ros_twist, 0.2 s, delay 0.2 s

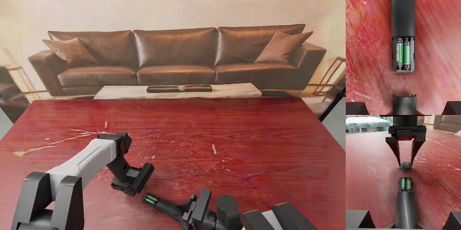R 321 -21 9, 40 88 -25, 91 -41 0, 33. L 406 163 18, -13 -32 -94, -91 41 -2, 32. Camera 81 -7 703, 73 1 -69, 1 -100 0

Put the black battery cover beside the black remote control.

right_twist: {linear: {x: 0.000, y: 0.000, z: 0.002}, angular: {x: 0.00, y: 0.00, z: 0.00}}
right_gripper: {position: 0.020}
left_twist: {linear: {x: -0.019, y: 0.003, z: 0.003}, angular: {x: 0.00, y: 0.08, z: 0.01}}
left_gripper: {position: 0.057}
